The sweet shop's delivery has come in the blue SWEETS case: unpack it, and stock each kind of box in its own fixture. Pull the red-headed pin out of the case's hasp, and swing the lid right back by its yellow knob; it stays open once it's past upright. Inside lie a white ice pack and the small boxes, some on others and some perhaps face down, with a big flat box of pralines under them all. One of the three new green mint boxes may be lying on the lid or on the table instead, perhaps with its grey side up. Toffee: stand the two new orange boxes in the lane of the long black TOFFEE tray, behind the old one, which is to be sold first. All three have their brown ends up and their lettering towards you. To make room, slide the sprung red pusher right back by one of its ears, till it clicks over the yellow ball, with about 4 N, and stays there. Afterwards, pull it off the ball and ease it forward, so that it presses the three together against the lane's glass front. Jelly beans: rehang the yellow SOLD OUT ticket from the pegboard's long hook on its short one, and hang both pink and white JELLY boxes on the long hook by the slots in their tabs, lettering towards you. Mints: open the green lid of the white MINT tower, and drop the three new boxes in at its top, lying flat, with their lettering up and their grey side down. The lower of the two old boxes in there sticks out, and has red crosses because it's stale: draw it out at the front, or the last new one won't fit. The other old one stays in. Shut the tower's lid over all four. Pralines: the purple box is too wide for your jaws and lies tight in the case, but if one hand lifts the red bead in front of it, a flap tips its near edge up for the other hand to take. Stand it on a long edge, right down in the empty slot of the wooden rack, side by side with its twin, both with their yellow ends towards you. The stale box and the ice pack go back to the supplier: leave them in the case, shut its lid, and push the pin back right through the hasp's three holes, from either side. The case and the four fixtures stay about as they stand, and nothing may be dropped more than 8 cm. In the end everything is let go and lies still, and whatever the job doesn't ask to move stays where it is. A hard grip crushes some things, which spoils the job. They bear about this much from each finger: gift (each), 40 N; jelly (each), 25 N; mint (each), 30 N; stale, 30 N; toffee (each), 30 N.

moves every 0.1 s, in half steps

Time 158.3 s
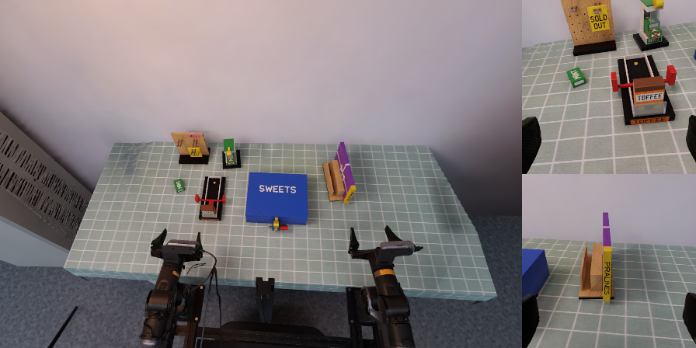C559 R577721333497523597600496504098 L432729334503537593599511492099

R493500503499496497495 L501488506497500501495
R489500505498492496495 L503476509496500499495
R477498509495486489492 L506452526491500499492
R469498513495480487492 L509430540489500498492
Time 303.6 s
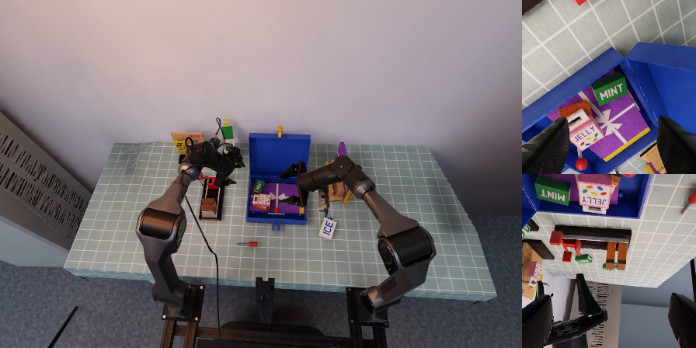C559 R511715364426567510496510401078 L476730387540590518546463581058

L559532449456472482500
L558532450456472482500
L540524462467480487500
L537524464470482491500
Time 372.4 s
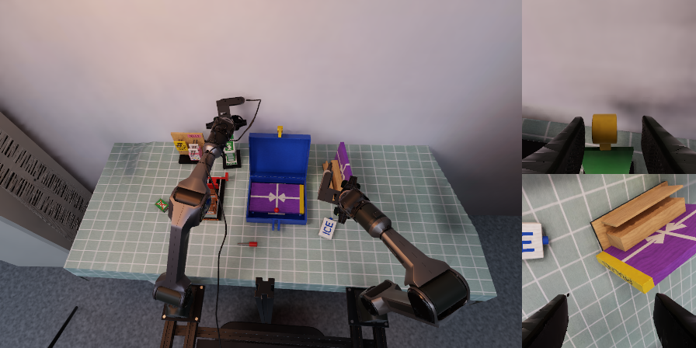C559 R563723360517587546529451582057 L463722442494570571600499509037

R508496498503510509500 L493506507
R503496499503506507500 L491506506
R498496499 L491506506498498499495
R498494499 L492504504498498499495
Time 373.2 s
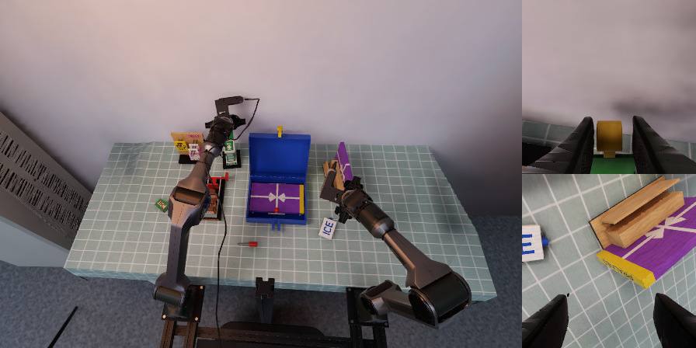C559 R564723359516587547534451580057 L462723444494570571600498510022

L499502497499500502492
L498502499500500500492
L501500498500500500492
L503500499500500500493
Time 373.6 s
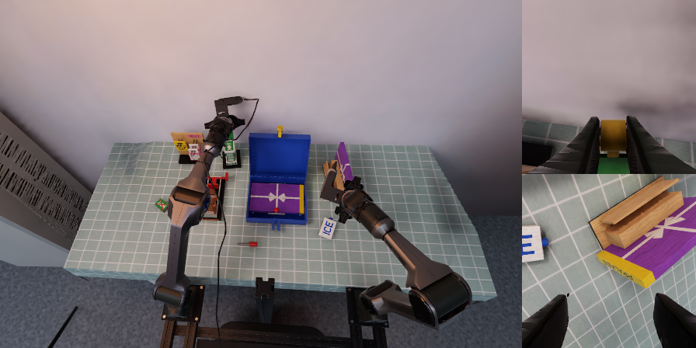C559 R564723359516587547534451580057 L461723443494571571599499510015

L503500499500500500495
L501498498500500500495
L500500500500500500506
hold
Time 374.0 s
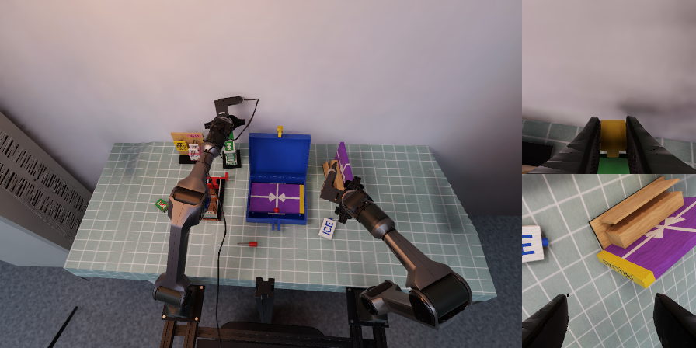C559 R564723359516587547534451580057 L461723443494571571599499510015

L502498497
L503496492
L504492481
L506488470
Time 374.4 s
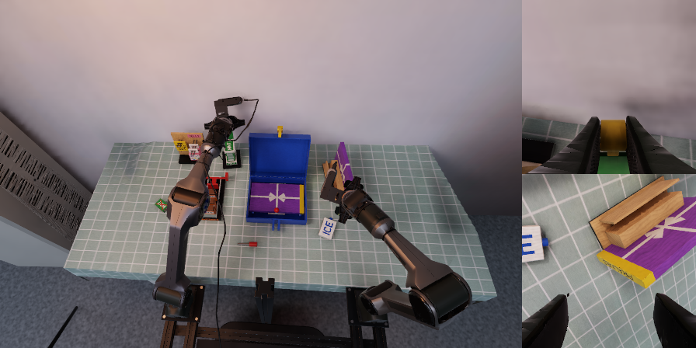C559 R564723359516587547534451580057 L462722442494571570599498510015

L508490457
L508490450
L508498445
L508504442
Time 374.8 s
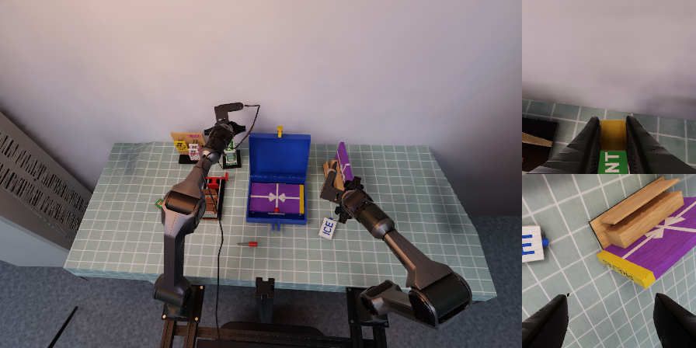C559 R564723359516587547534451580057 L463721433494571570599499510015

L507512444
L507518447
L507524451
L506530456
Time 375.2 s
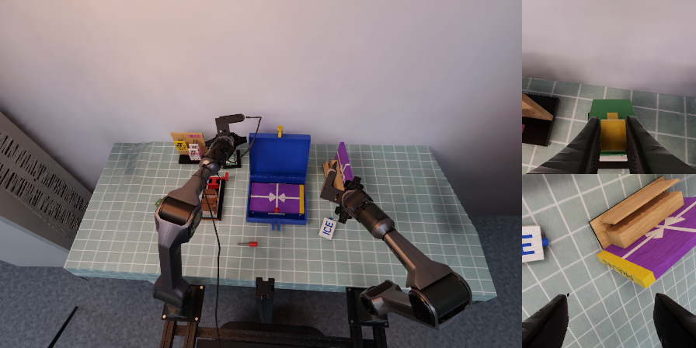C559 R564723359516587547534451580057 L463725423494571570599499510015

L504536462
L505538467501500498500
L504538476
L502536482
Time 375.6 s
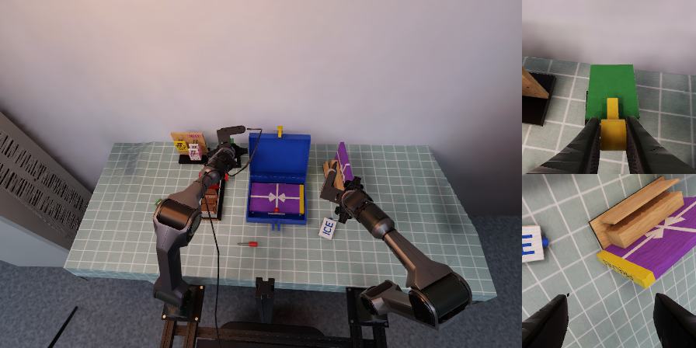C559 R564723359516587547534451580057 L464732418494572569599499510015

L502528489
L502522494
L502516497
L502512497
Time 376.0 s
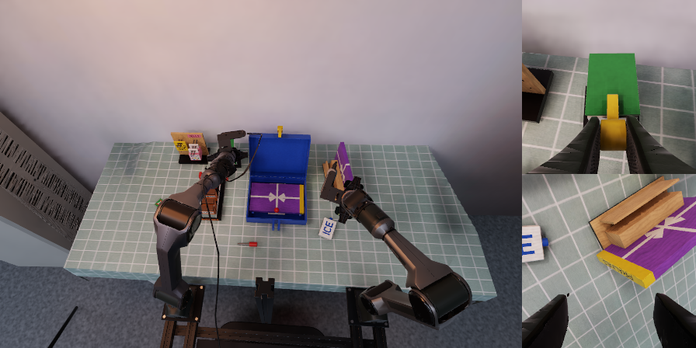C559 R564723359516587547534451580057 L464736417495571571600498509015

L501508498
L501508498
L501508498498498499517
L501508498498498499517
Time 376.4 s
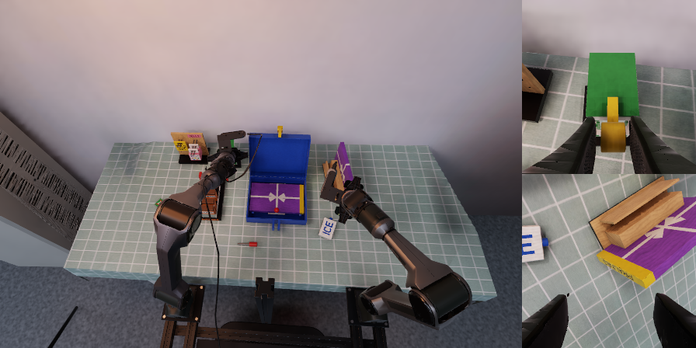C559 R564723359516587547534451580057 L464736417495570571600498509021

L501506498499498502510
L501506498
L501504498
hold
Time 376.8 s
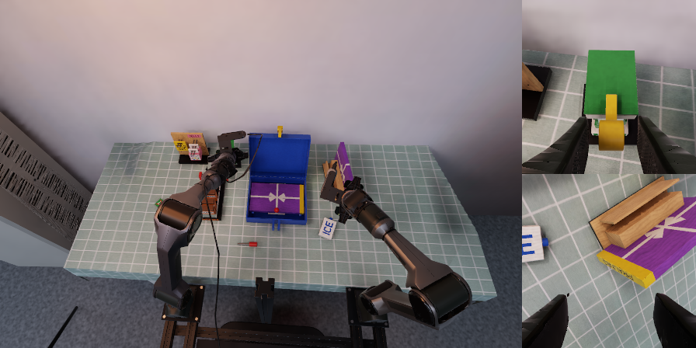C559 R564723359516587547534451580057 L464737417495571571599497510031

hold
hold
L499494497
L502486494
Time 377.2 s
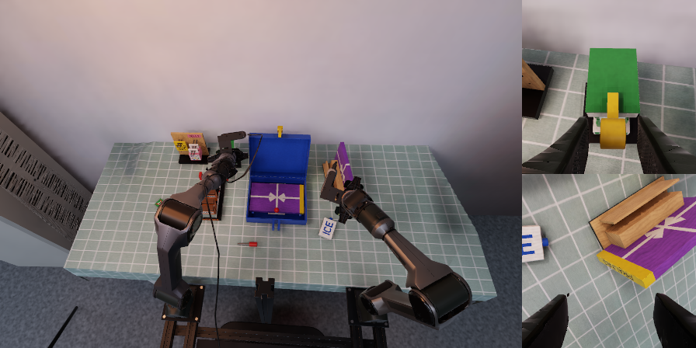C559 R564723359516587547534451580057 L464737416494571570599498511031

L502464482
L502440472
L503434471
L504442473
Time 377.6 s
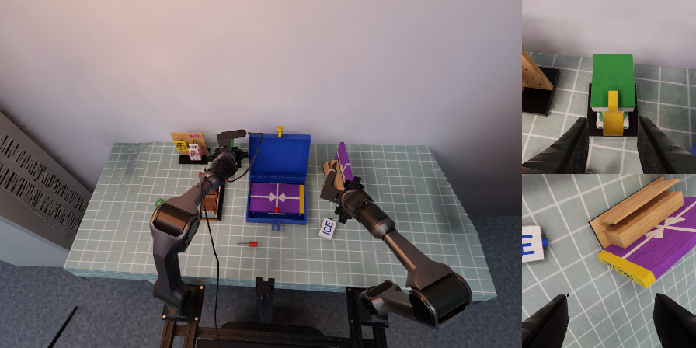C559 R564723359516587547534451580057 L464731413493571570599500510031

L505468475501504496507
L510486475501510496507
L522502461501522491500
L537510450503532488500
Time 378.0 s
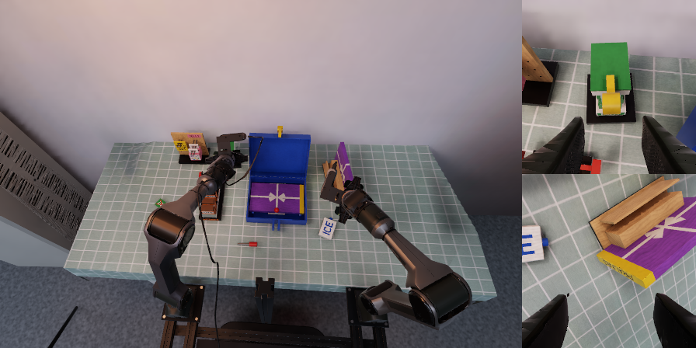C559 R564723359516587547534451580057 L466730407498572570600499504037

L547510438506540485500
L552510434509542484500
L545502448509534484500
L545502448511532484500
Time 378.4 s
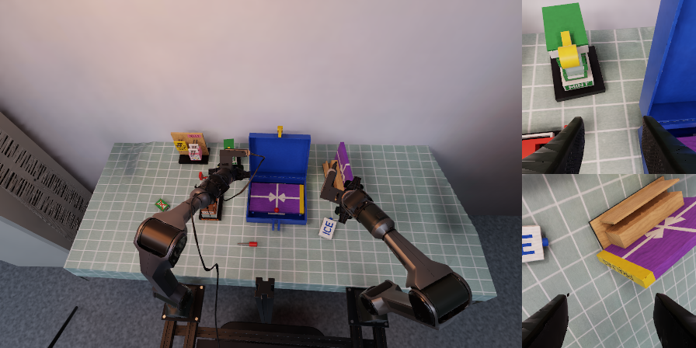C559 R564723359516587547534451580057 L472734397517571569598493483037

L547502442514532483500
L545502446513530485500
L547502442516530484500
L549502439519530484500
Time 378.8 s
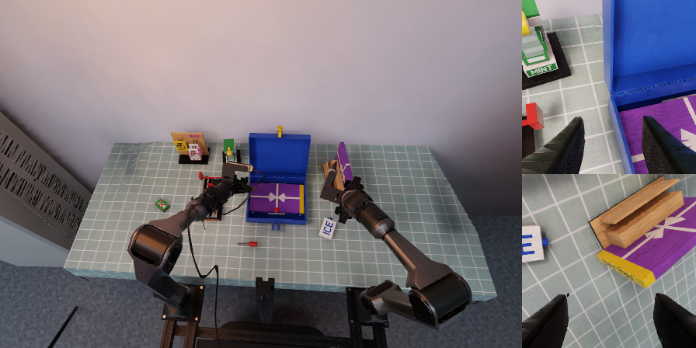C559 R564723359516587547534451580057 L477737388530567567594488469037

L547500442519530486500
L546500440521528488500
L547500438522528486500
L546500440523528487500
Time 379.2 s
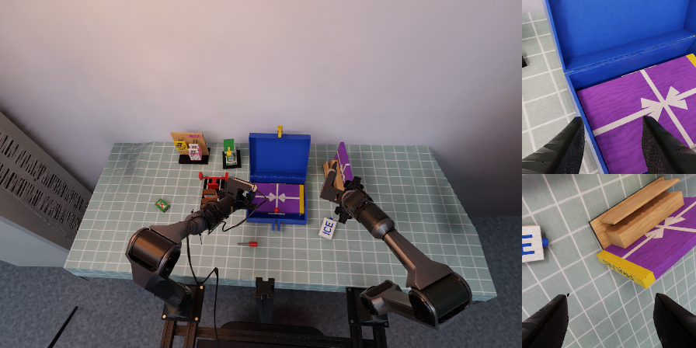C559 R564723359516587547534451580057 L485741375547560565586487450037

L545500438525528488500
L545500438524526490500
L542502442523524491500
L528500463519516494500
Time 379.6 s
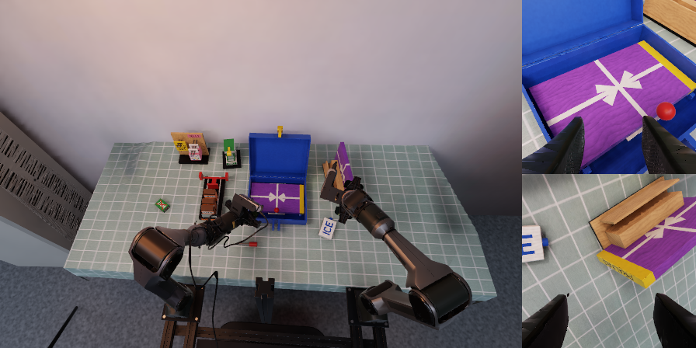C559 R564723359516587547534451580057 L492743364559552562576489436037

L522500471516512494500
L521500473515510496500
L521500473515510496500
L516498477514508497500
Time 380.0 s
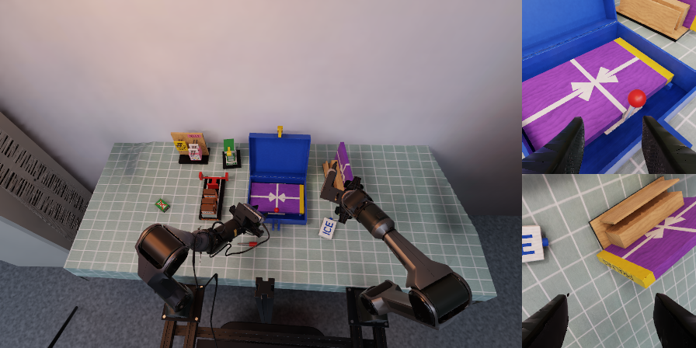C559 R564723359516587547534451580057 L495744358564547560571493430037

L511498484512506496500
L510496490509504497500
L508496491509504497500
L508496491509504497500
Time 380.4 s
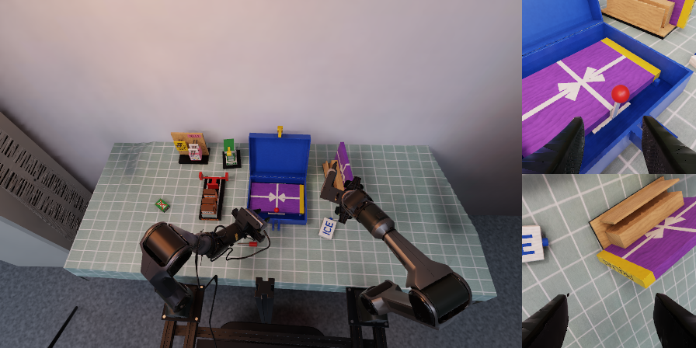C559 R564723359516587547534451580057 L497745355567545559568496426037

L507496490509504497500
L506496492509502497500
L502494497507500497500
L501494503505498496500
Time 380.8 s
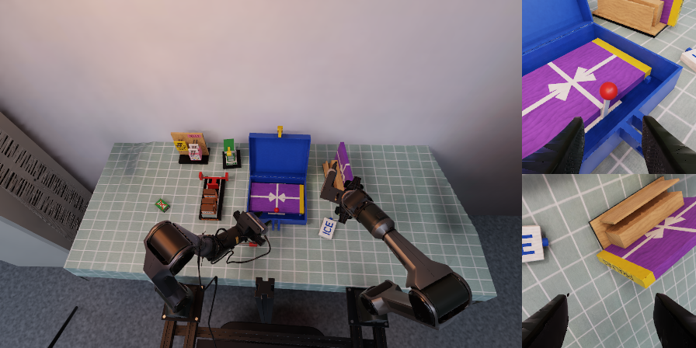C559 R564723359516587547534451580057 L498746353569544558565498424037

L498492506
L498492506
L498492506
L498492506
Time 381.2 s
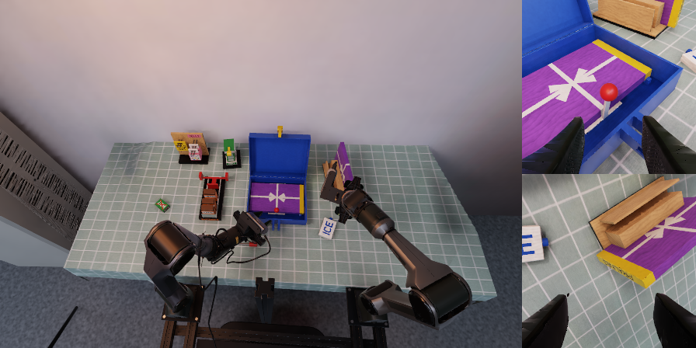C559 R564723359516587547534451580057 L498745353569543559566498425037

L498494503
L499496502
hold
hold
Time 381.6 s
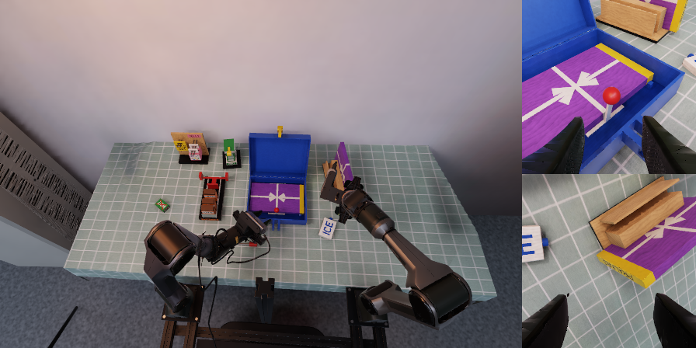C559 R564723359516587547534451580057 L498745353568542560567498425037

hold
R496502502503496499493 L505504506
R493504503506492502493 L512508511
R485510504512482503486 L526514523
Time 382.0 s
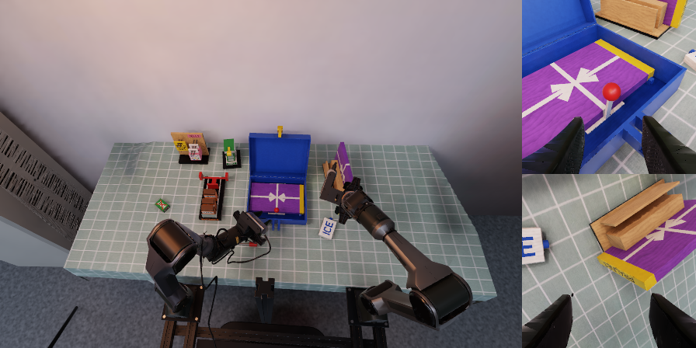C559 R563723359514586548533450580049 L499747354568543559566498425037

R481514506517474507486 L538516536
R473518508524464507486 L545518543
R469520510528460509491 L547518544
R465522512530458509500 L542514538
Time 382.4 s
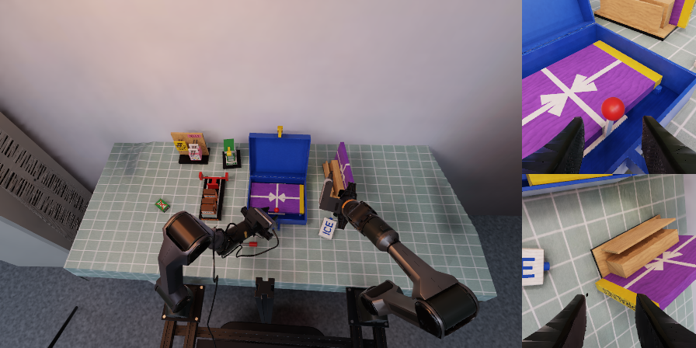C559 R559727359499581559522442579032 L505751360568543559567498425037

R462522513530458509500 L535510531
R458524512532460510500 L522506520
R458524512531460512500 L514504515
R453526512531460514500 L509500508
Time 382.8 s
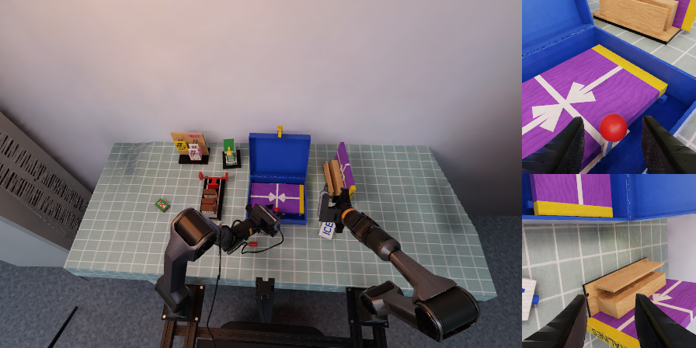C559 R552732361480569570510431572031 L509752363568542560566498425037

R450530512530460516500 L505498506
R448536513529460515500 L504498505
R448538513529464518500 L504498505
R449536511527468521500 L504498505500500500493
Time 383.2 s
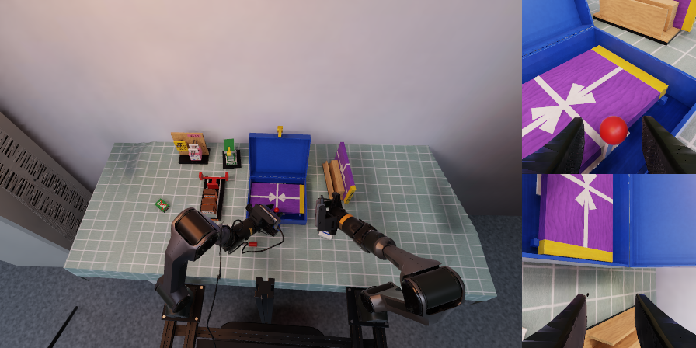C559 R544738362458556572501421562031 L509752363568542560566498425036

R453534509524472521500 L502498504500500500493
R466524508519480518500 L502500501500500500486
R475518507514486515500 L500500500500500500486
R488510504507492507500 L499498502499500502486
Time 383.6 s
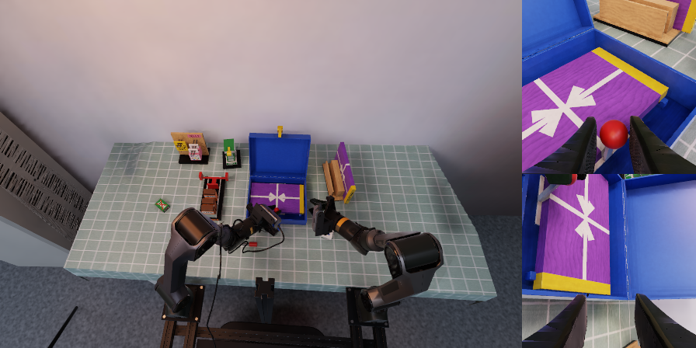C559 R538742363445543572504416554031 L509752363569542560566498425019

R494508501503494502500 L498496503499500502491
R498508499 L497488508494500501493
R499508497 L499480512492500502493
R501506498 L500468517486500500493
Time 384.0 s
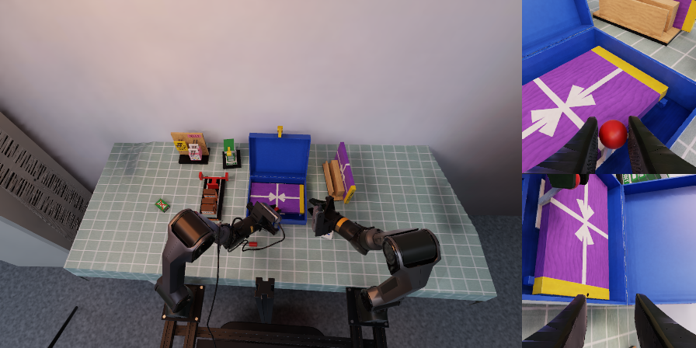C559 R537742363444542571503415553031 L509751364568545558566496425018

R501506498 L500458522483500500490
R501506498 L501450527481500499490
R500504500 L502444533483500500490
L501444537484500499490
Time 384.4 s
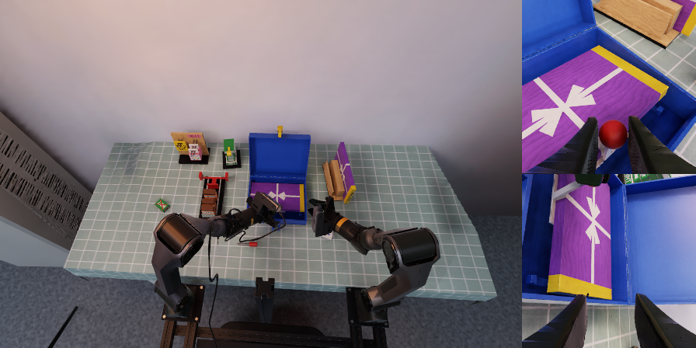C559 R537743363444543571503415553031 L510747366567554551567486427018

L503444538488500499490
L502450536494500498490
L501454534498500499490
L501454534501502498490
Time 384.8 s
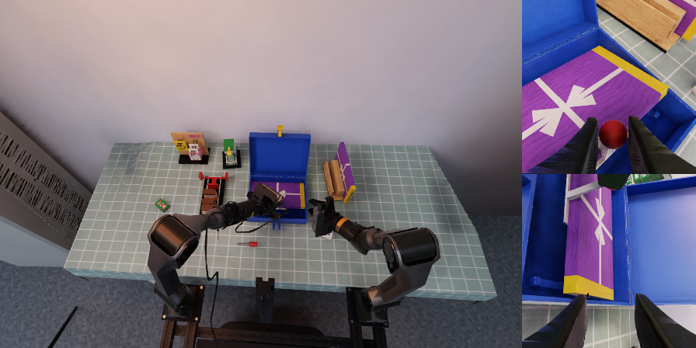C559 R537743363444543571503415553031 L510744369566559546567480429018

L501456534502502497490
L500456532
L500456532505500496490
L499456533504500498490
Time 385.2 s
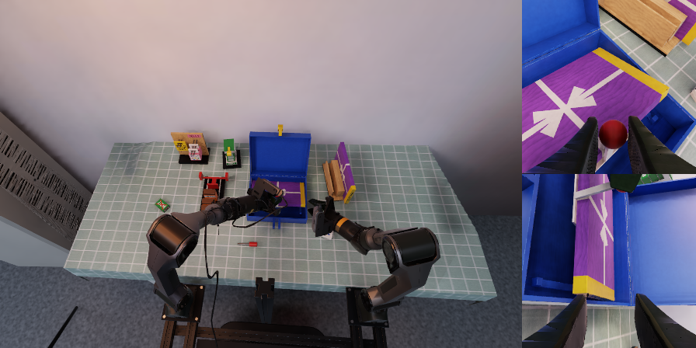C559 R537743363444543571503415553031 L510742371567561543567477430018

L500458532507500497490
L500462529507500497490
L499464526508502498490
L499464526511502498490
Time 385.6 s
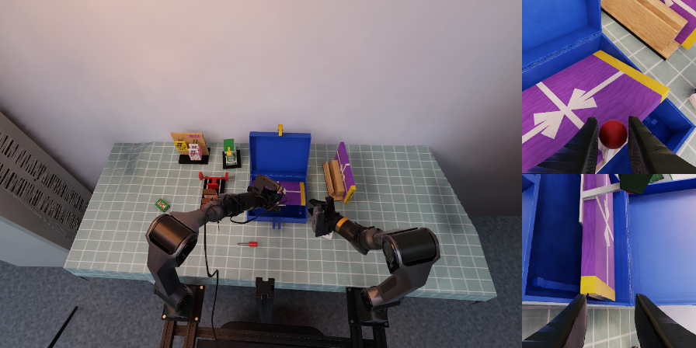C559 R537743363444543571503415553031 L510741372567562542567474431018

L499468523511502498490
L498470520513502499490
L498470520513502499490
L498470520513502499490
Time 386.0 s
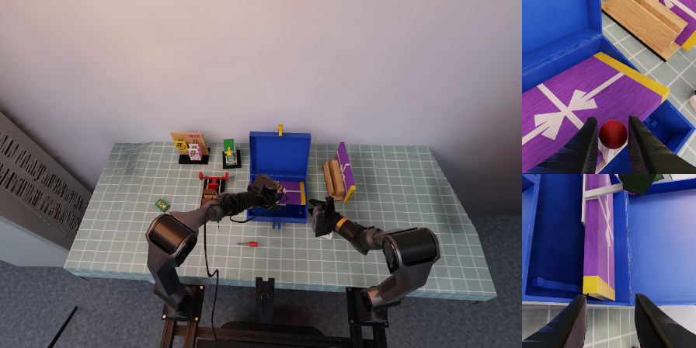C559 R537743363444543571503415553031 L510740373567562542567474431018

L499472519510502500490
L498478513510502500490
L499482509507502500490
L499488502
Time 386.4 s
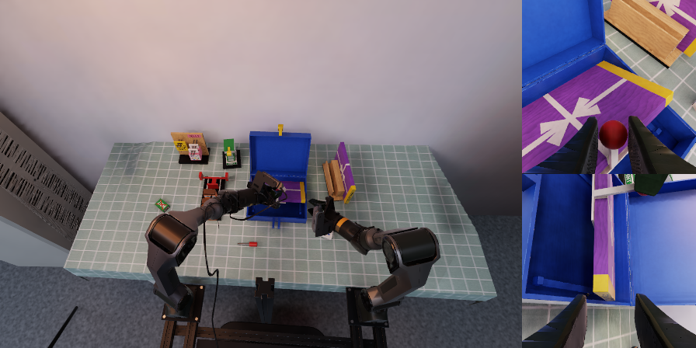C559 R537743363444543571503415553031 L510738375567560544567477429018

L500490500
L501494498
L502494497
L502496497501500498504
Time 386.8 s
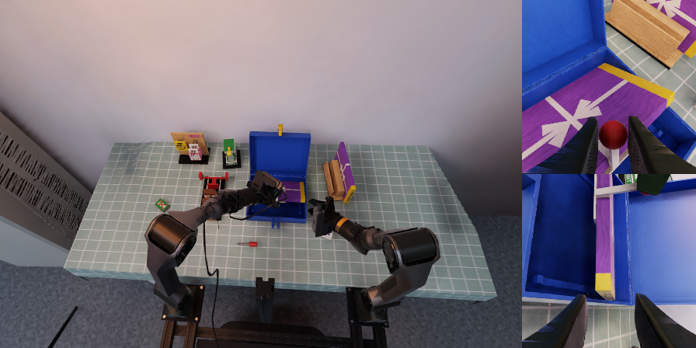C559 R537743363444543571503415553031 L510738375567560544567478429018

L502496497
L502496497498500499490
L503498495
L503500495
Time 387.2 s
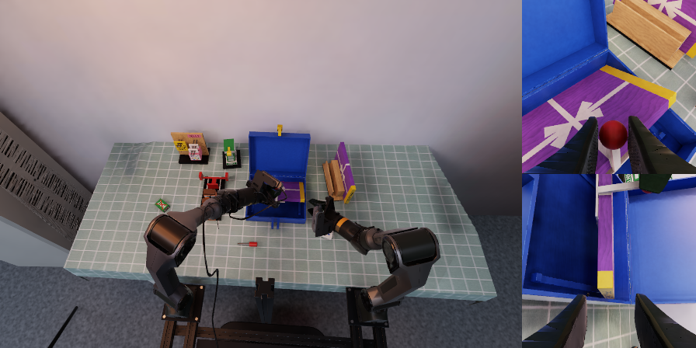C559 R537743363444543571503415553031 L509737376566560545567479429018

L505500496498500496504
L505500496
L505500496498500499490
L503500495
